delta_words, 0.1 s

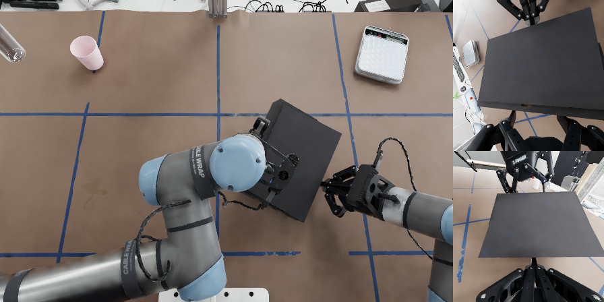R 247 721 178, -55 72 42, 44 -17 88, 0. L 64 666 259, 15 89 43, -48 44 -76, 88. Camera 792, 1 94 35, 100 -1 0

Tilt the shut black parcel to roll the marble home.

R left 5 up 18 near 1 tipaway 4 cw 1 tipright 9 close 1 L right 7 down 12 near 5 tipaway 4 cw 2 tipright 10 close 1
